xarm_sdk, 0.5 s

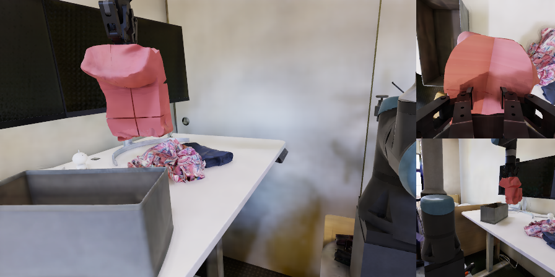R 512 128 343, 0 0 -100, 41 -91 0, 31. Camera 144 518 284, 43 -87 -23, -90 -43 -5
arm.set_servo_cartesian([512.2, 127.7, 343.4, 179.7, -0.2, 24.0])
arm.set_gripper_position(308)

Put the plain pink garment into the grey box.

arm.set_servo_cartesian([514.4, 161.7, 347.2, 179.8, -0.1, 25.7])
arm.set_gripper_position(0)
